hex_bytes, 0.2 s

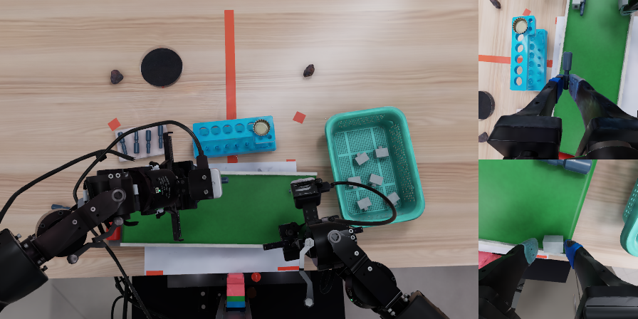R 129 812 -5, -2 100 4, 98 1 18, 36. L -46 726 84, 60 78 18, 11 15 -98, 7. Camera 856, 1 99 17, 100 -1 0

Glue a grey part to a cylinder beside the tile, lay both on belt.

83F8246FA80188485C998800800800800800800FFF
